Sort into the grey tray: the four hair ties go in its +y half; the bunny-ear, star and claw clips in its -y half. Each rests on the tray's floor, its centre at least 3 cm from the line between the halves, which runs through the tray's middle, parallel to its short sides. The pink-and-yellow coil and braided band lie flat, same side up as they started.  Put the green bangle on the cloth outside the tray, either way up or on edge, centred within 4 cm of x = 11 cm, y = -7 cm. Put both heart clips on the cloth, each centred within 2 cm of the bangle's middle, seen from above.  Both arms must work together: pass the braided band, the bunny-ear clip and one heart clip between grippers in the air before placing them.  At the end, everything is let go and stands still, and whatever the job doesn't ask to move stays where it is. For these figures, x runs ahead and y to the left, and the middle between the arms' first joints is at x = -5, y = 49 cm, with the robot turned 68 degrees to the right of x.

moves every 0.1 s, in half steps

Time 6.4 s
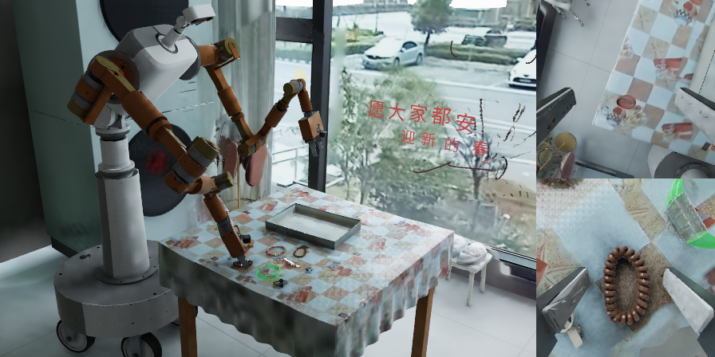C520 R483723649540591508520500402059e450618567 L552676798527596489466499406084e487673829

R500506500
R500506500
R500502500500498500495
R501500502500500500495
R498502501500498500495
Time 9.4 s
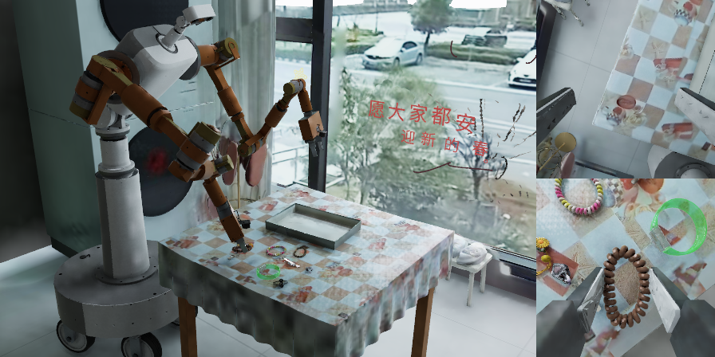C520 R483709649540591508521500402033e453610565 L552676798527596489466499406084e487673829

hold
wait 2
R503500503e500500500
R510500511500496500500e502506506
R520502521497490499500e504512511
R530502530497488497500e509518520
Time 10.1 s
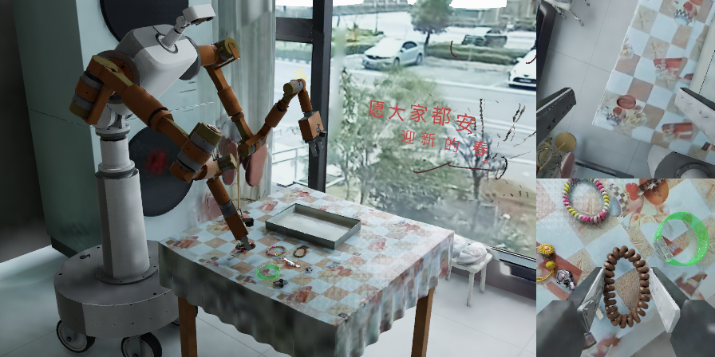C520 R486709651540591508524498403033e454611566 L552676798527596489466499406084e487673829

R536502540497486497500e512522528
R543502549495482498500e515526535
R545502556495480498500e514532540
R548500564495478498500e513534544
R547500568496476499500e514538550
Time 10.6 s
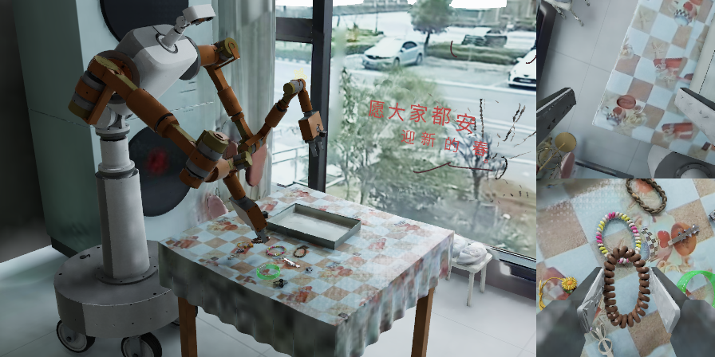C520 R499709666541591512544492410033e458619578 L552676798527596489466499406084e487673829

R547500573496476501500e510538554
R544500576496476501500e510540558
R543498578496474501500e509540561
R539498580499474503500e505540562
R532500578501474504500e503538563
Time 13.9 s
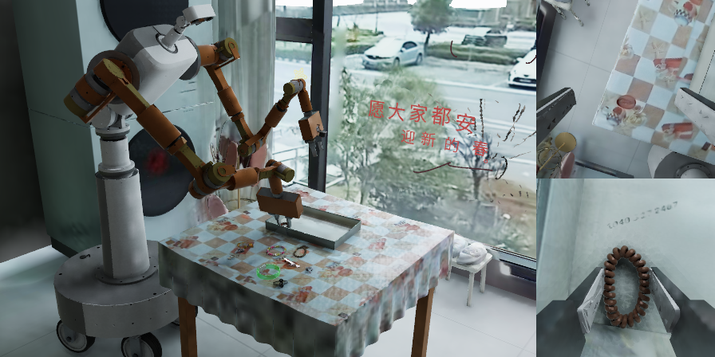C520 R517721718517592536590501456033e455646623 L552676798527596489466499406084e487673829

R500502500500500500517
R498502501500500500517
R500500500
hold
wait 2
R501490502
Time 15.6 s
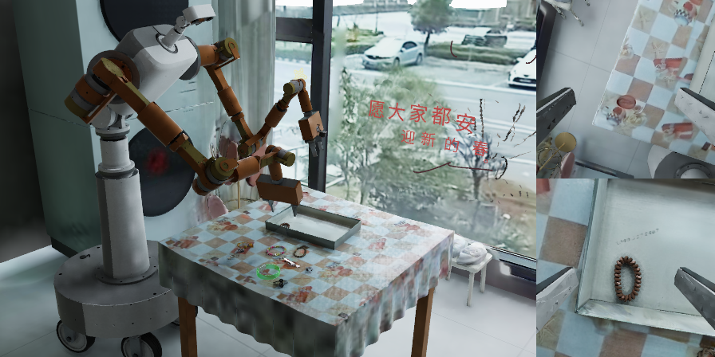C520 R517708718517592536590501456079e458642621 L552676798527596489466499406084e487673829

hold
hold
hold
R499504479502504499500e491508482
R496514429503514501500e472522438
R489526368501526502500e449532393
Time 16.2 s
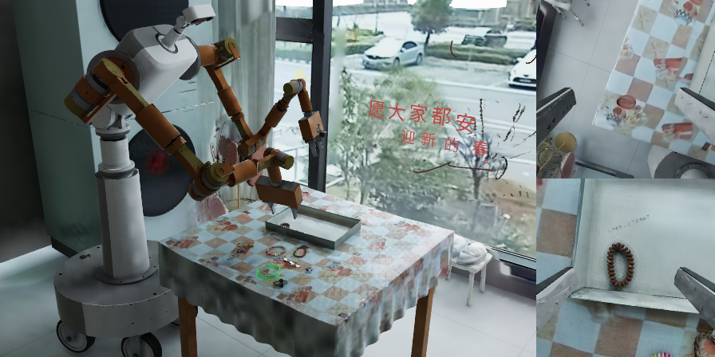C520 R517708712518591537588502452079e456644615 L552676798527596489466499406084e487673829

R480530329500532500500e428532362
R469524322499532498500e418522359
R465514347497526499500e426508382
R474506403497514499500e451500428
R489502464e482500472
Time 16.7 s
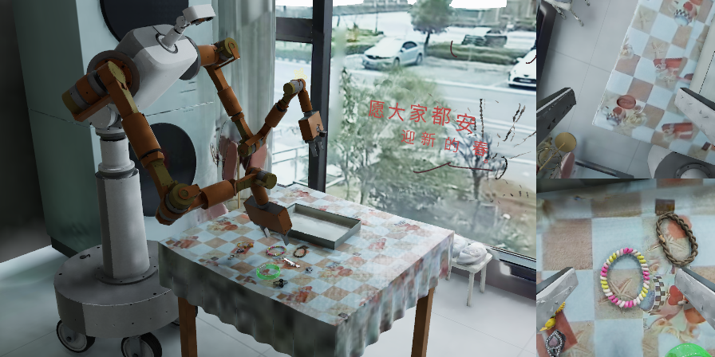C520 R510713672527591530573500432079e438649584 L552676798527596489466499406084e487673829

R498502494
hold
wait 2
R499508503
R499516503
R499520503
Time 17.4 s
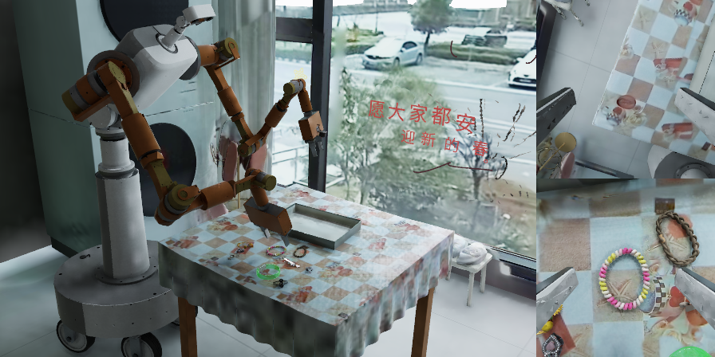C520 R510715672528591530573501431079e437649584 L552676798527596489466499406084e487673829

R501522502
R500522500
R498520501
R498520501
R500518500
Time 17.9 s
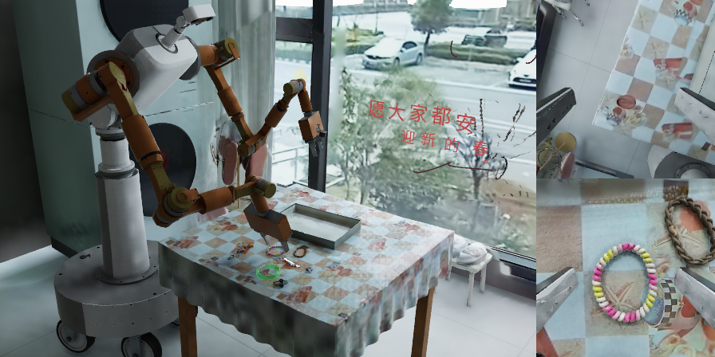C520 R510720672528591530573501431079e436651585 L552676798527596489466499406084e487673829

R498514501
R498512501
R500510500
R500508500
R500506500
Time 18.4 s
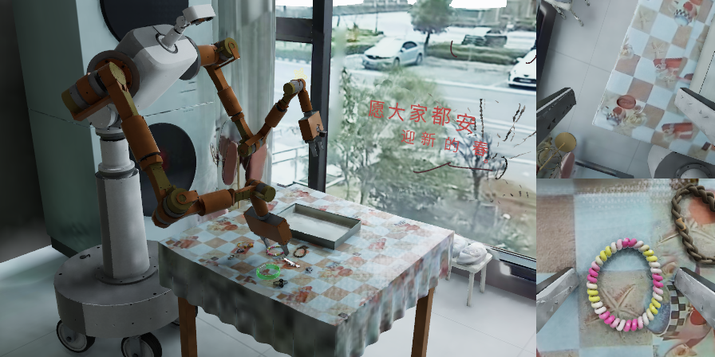C520 R510723672528591530573501431079e435652586 L552676798527596489466499406084e487673829

R500504500
R500502500500500500495
R500502500498500501495
R500500500498500501495
R501500502500500500495
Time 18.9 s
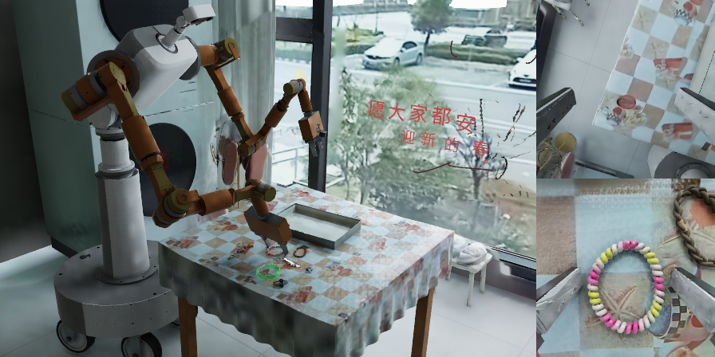C520 R510723673528591530573501432072e435652586 L552676798527596489466499406084e487673829

R500502500500500500495
R499500498500500500495
R499502498500500500495
R500502500500500500495
R498500501500500500495
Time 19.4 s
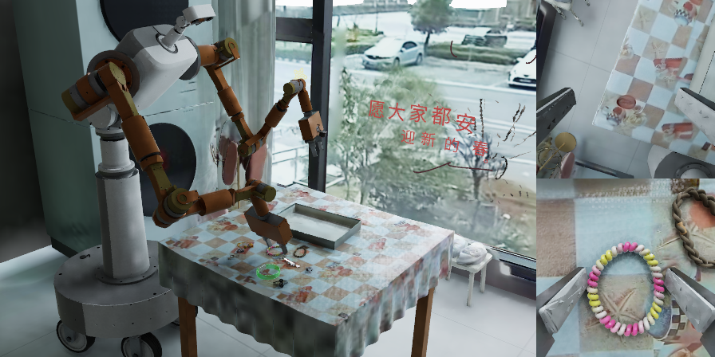C520 R510723673528591531573501431061e435652586 L552676798527596489466499406084e487673829

R498500501500500500495
R500502500500500500495
R500502500500500500495
R500500500500500500495
R499500498500500500495
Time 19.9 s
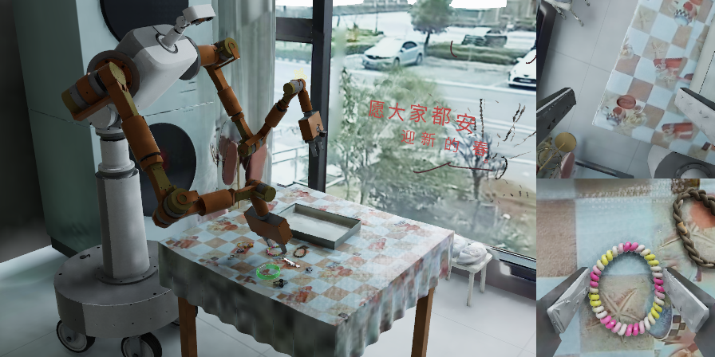C520 R510723673528591531573501431056e435652586 L552676798527596489466499406084e487673829

R499502498500500500495
R500492500500500500507
R500482500
R500480500
R500478500
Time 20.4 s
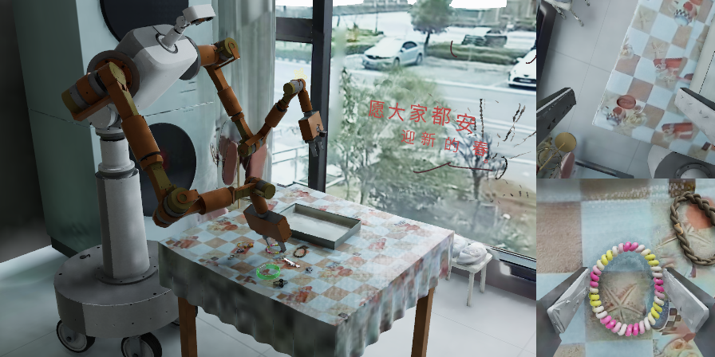C520 R509721673528591530573500432056e436651586 L552676798527596489466499406084e487673829

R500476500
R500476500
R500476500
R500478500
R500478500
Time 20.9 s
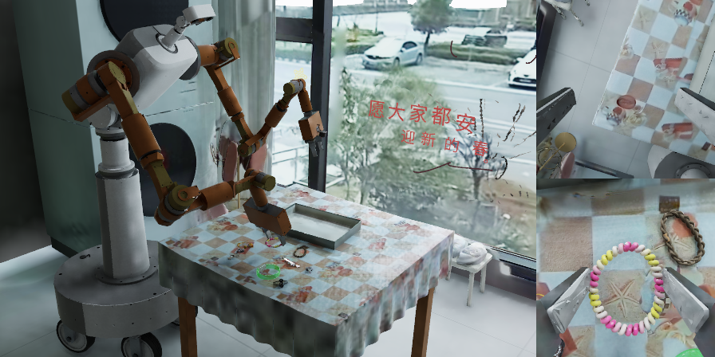C520 R509715673528591530573500432056e437649584 L552676798527596489466499406084e487673829

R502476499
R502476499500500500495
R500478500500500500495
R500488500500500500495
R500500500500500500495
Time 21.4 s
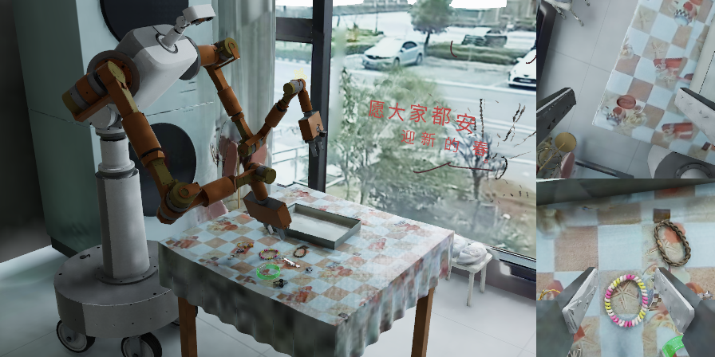C520 R509710673528591530573500432044e438648584 L552676798527596489466499406084e487673829

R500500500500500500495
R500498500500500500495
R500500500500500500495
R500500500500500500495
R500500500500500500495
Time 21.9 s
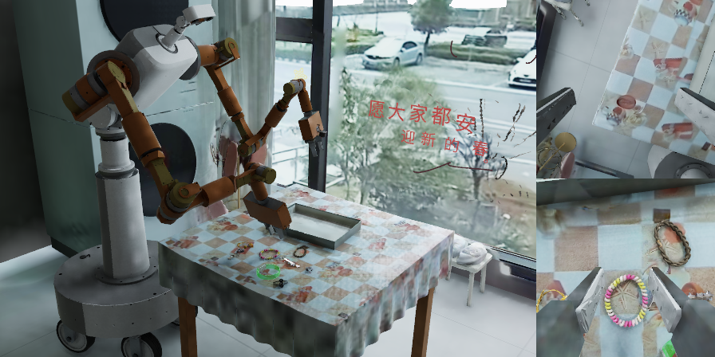C520 R509710673528591530573500432033e438648584 L552676798527596489466499406084e487673829

R500500500500500500495
R500500500500500500495
R500500500500500500495
R500500500500500500495
R500500500500500500495
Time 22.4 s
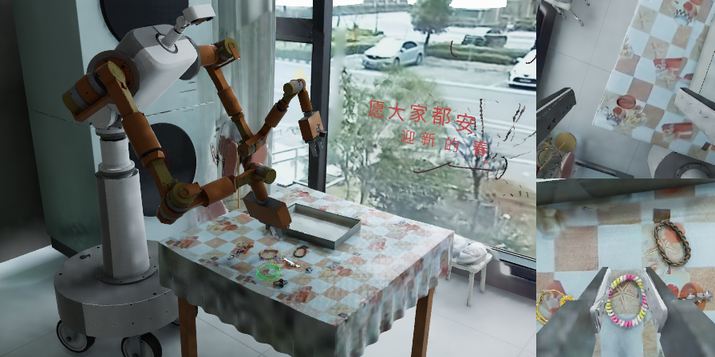C520 R509710673528591530573500432023e438648584 L552676798527596489466499406084e487673829

R500500500500500500495
R500500500500500500495
R500500500500500500495
R500500500500500500495
R500500500500500500495
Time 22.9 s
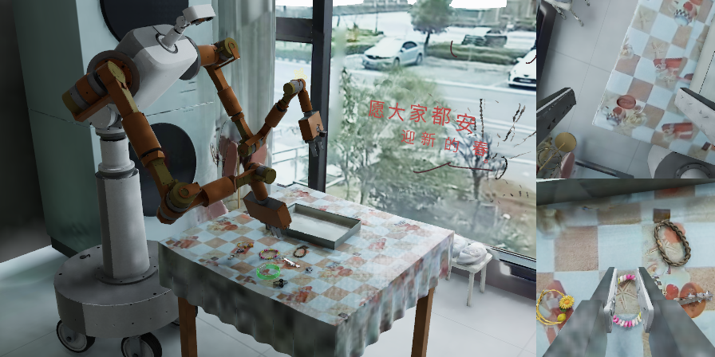C520 R509710673528591530573500432012e438648584 L552676798527596489466499406084e487673829

R500500500500500500495
R500500500500500500495
R500500500500500500495
hold
hold
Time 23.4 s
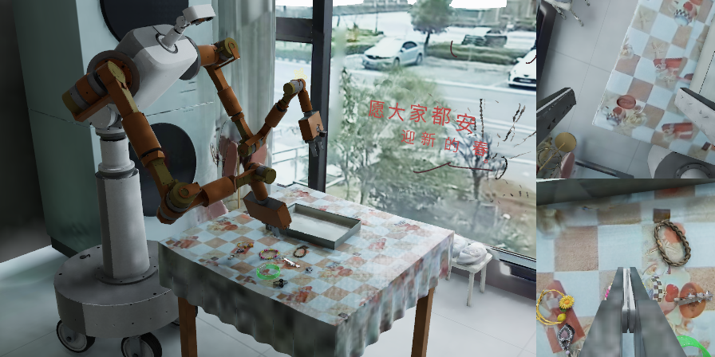C520 R509710673528591530573500432000e438648584 L552676798527596489466499406084e487673829

hold
R496502495497500503540
R492506490496500506540
R492504490495500504540
R492506490495500504538
R493504492495500504524
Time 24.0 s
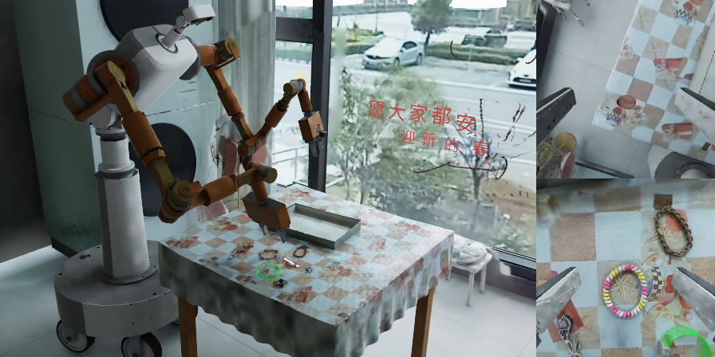C520 R508711670524593526573501432076e439647584 L552676798527596489466499406084e487673829

R495504493495500504500
R496504495497500503500
R496502495497500503500
R496502495
R496502495497500503500
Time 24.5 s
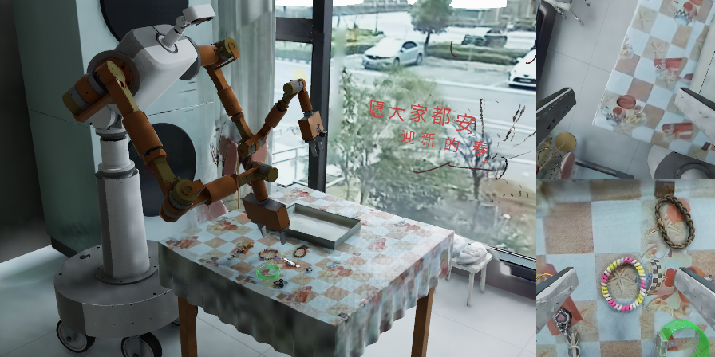C520 R507712669521595523573500432078e440646584 L552676798527596489466499406084e487673829

R496504495
R497502497
R497502497499500503500
R497502497
R497502497498500501500
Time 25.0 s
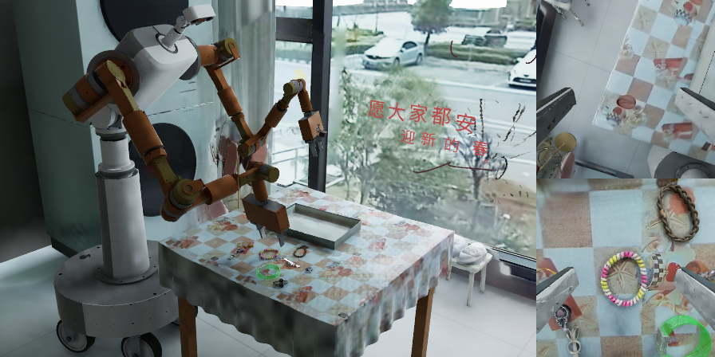C520 R506712668519596522573501432078e441646584 L552676798527596489466499406084e487673829

hold
R497502499499500503500
R497502497
R499500496498500501500
R499502496496500501500
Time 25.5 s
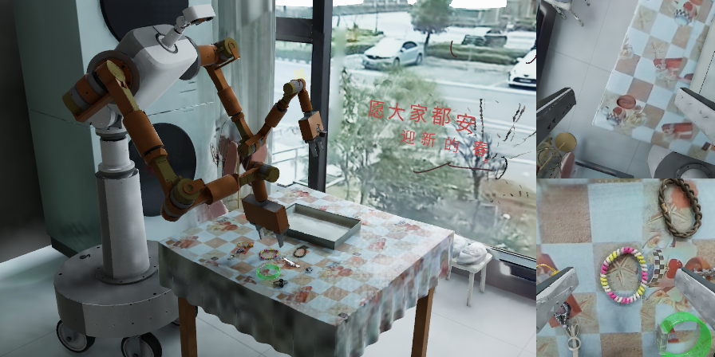C520 R505713667518596520573501432078e441646584 L552676798527596489466499406084e487673829

R497502497
R497502497499500503500
hold
hold
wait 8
R497508499498502501500
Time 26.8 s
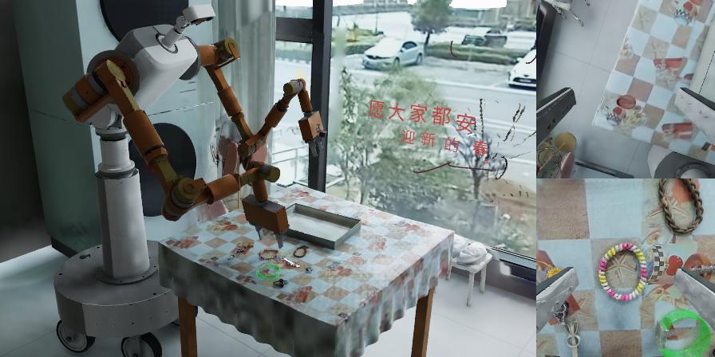C520 R505713666517597519573501431078e441646585 L552676798527596489466499406084e487673829

R496518499
R496522499500504500500
R496522499501506502500
R496522499
R498522501500504500500
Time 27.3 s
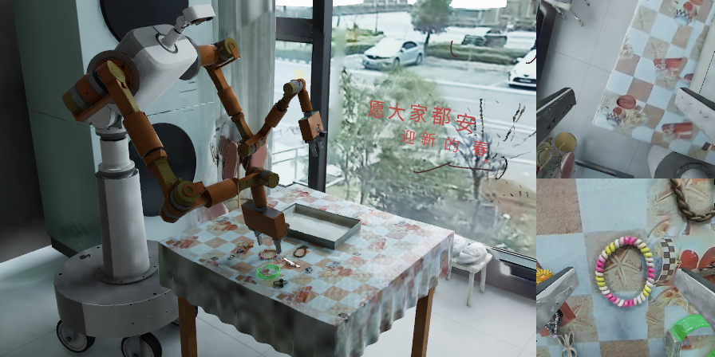C520 R503719666517597518570501429078e440648586 L552676798527596489466499406084e487673829

R498520501
R498518501
R500516500
R500512500
R500508500
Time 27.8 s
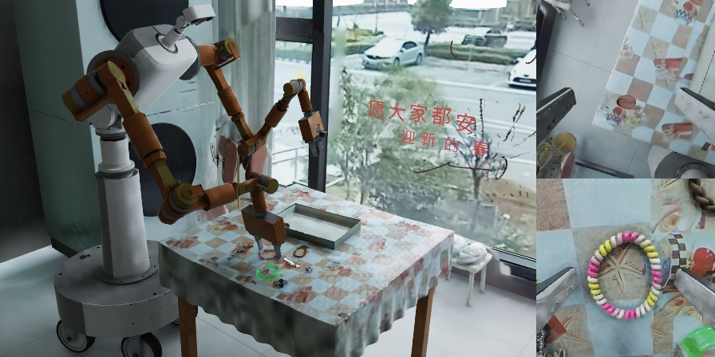C520 R503723666517597518569501428078e439649587 L552676798527596489466499406084e487673829

R500506500
R500506500
R500506500
R501502502500500500495
R500500500500500500495
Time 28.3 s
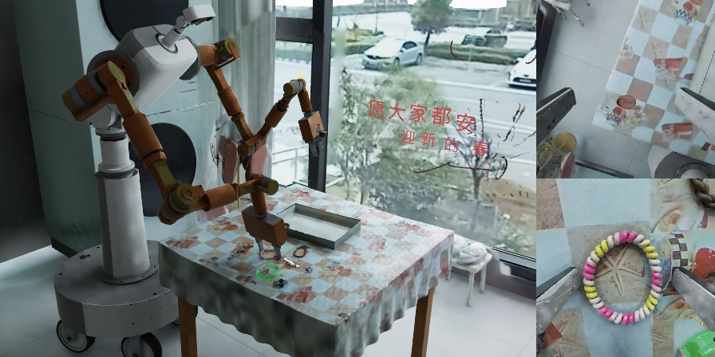C520 R504724666517597517569501428075e439650587 L552676798527596489466499406084e487673829

R498502501500500500495
R498502501500500500495
R500500500500500500495
R500500500500500500495
R500500500500500500495
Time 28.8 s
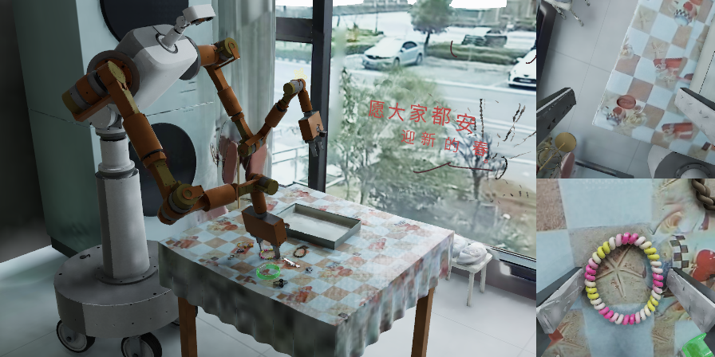C520 R504724666517597518569501428064e439650587 L552676798527596489466499406084e487673829

R500502500500500500495
R500500500500500500495
R498500501498500501495
R498502501500500500495
R500500500500500500495
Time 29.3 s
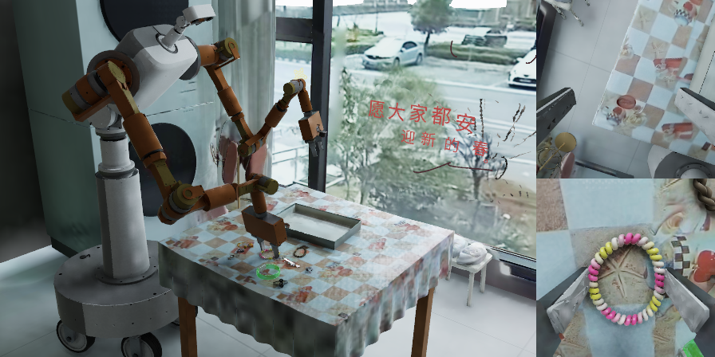C520 R504724666517597517569501428056e439650587 L552676798527596489466499406084e487673829

R499500498500500500495
R500500500500500500495
R500500500500500500495
R500492500500500500507
R500484500
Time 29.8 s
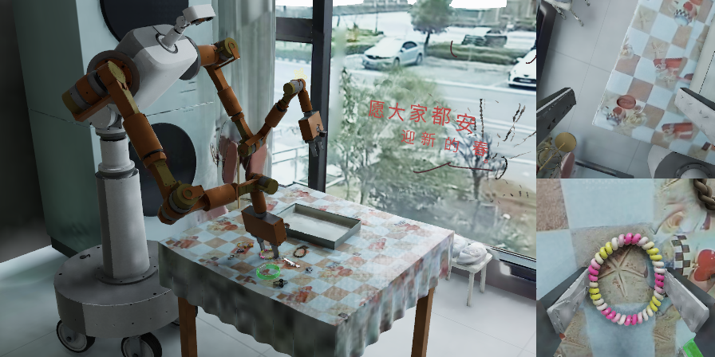C520 R503723666517597517569501428056e439650587 L552676798527596489466499406084e487673829

R500478500
R500476500
R502478499
R502478499
R500476500
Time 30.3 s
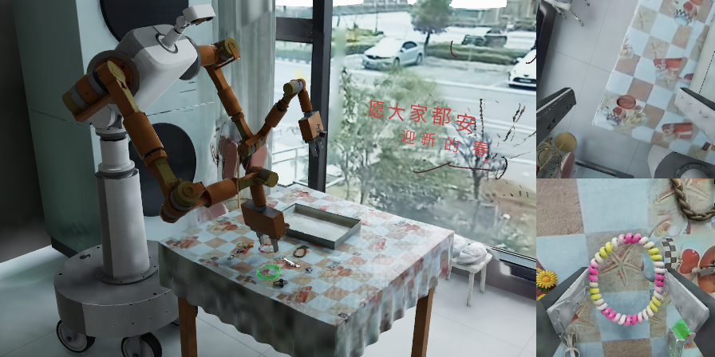C520 R503717666517597517570501428056e440648586 L552676798527596489466499406084e487673829

R500476500
R502476499
R502476499
R500478500
R500478500
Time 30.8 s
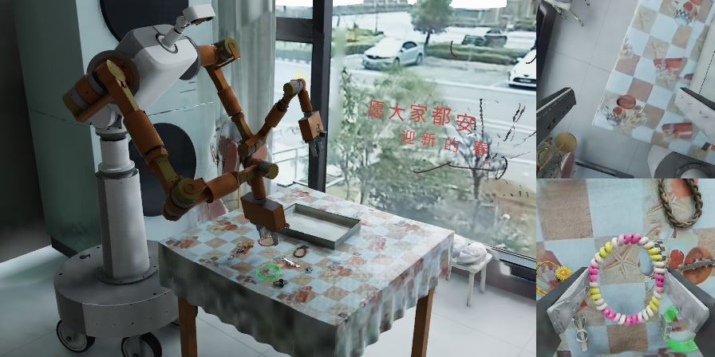C520 R503711666517597517570501428056e442646585 L552676798527596489466499406084e487673829

R500488500
hold
hold
hold
R511500507500502500500e506500511
R535502528502510499500e519504536
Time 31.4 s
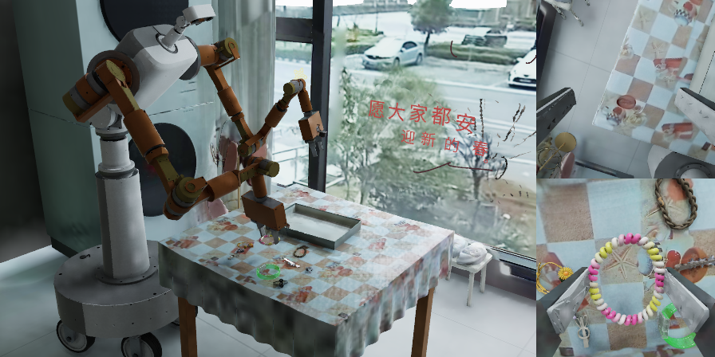C520 R505710667517597517568501427056e444645588 L552676798527596489466499406084e487673829

R564506556504518499500e535506568
R584504581503524497500e548504600
R589502602503528497500e552496624
R582500617502528499500e554488640
R570494626501528502500e548476648
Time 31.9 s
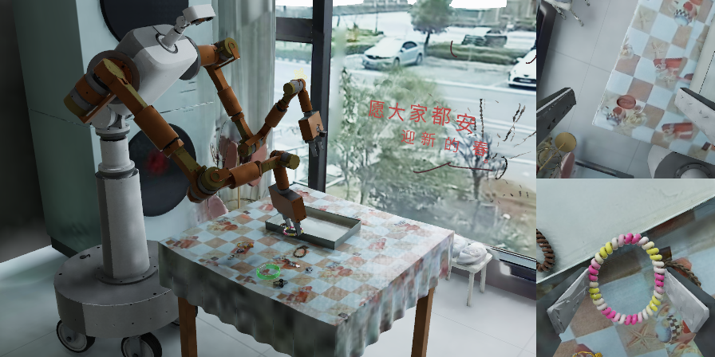C520 R526712691522597513547501412056e455644616 L552676798527596489466499406084e487673829

R554490627501524502500e539468645
R534490620500520500500e528464632
R517490602498516501500e517464613
R506490578498510501500e510468588
R501492546e505480549
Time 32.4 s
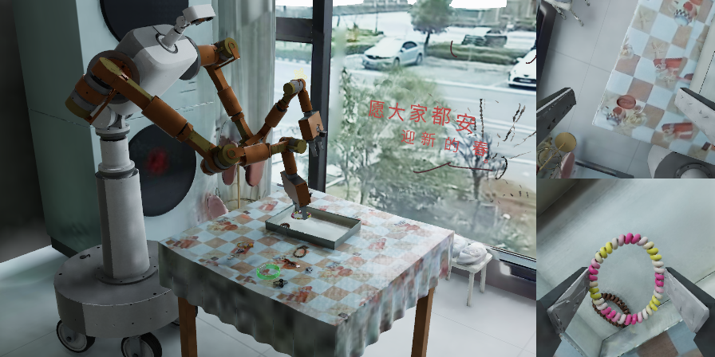C520 R533710716523597509533501406056e461636646 L552676798527596489466499406084e487673829

R498496520e500492519
R499498504
hold
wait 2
R500510500
R500518500
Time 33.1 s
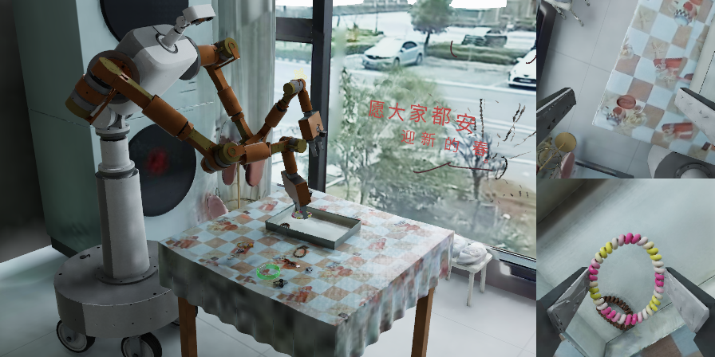C520 R533711718523597509532501405056e461636648 L552676798527596489466499406084e487673829

R498522501
R498522501
R498520501
R498520501
R501520502
